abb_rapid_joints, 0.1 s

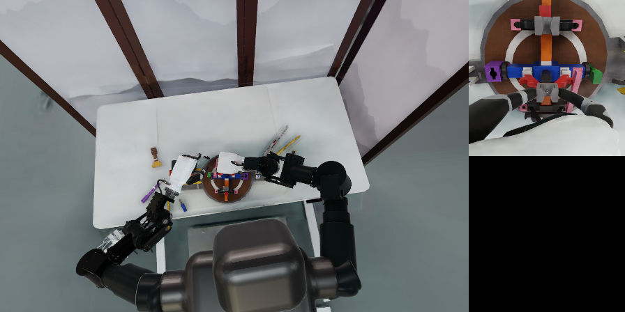R joints 85 -9 -15 70 -101 -1 9, 410 40 109, 2 1 -100, 10 100 1, 22, tips -30 132 183, -35 170 191, -34 130 137, -57 133 135, -75 133 133. L joints -24 40 -42 -109 95 22 9, 403 102 245, 19 -87 -45, 74 -17 64, 29, tips 48 128 182, 54 172 190, 48 129 136, 70 130 131, 89 132 128. Camera 40 19 1244, 36 -2 -93, -8 -100 -2
T_ROB_R: MoveAbsJ [84.7,-9.0,-15.5,70.0,-100.9,-0.9,8.6], vmax, fine, tool0;
T_ROB_R: g_MoveTo 21.7;
T_ROB_R: Set_thumb [-29.8,131.8,183.0];
T_ROB_R: Set_index [-35.2,170.0,191.3];
T_ROB_R: Set_middle [-34.4,130.3,137.1];
T_ROB_R: Set_ring [-57.1,132.6,135.4];
T_ROB_R: Set_little [-75.4,132.6,133.3];
T_ROB_L: MoveAbsJ [-23.7,40.3,-41.6,-108.8,95.2,22.1,9.4], vmax, fine, tool0;
T_ROB_L: g_MoveTo 29.0;
T_ROB_L: Set_thumb [47.7,127.8,181.8];
T_ROB_L: Set_index [54.3,172.1,189.9];
T_ROB_L: Set_middle [47.9,129.1,135.6];
T_ROB_L: Set_ring [69.6,130.2,131.1];
T_ROB_L: Set_little [88.6,132.1,128.1];

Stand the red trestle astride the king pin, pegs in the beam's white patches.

T_ROB_R: MoveAbsJ [84.2,-8.6,-15.7,69.2,-101.1,-1.2,8.7], vmax, fine, tool0;
T_ROB_R: g_MoveTo 0.0;
T_ROB_R: Set_index [-35.2,170.1,191.3];
T_ROB_L: g_MoveTo 32.9;
T_ROB_L: Set_thumb [47.6,128.1,181.7];
T_ROB_L: Set_index [54.2,171.7,189.8];
T_ROB_L: Set_ring [69.5,130.2,130.9];
